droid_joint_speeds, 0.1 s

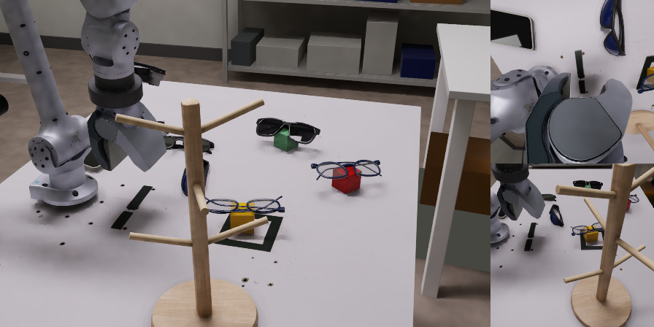R joints -10 76 -46 65 7 0, 120 6 93, -7 12 -99, 98 -17 -9, 70. Camera 547 -857 594, -20 86 -48, 97 23 0

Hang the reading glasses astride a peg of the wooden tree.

[-0.27, -0.01, -0.12, 0.13, 0.06, -0.19, 0.33]
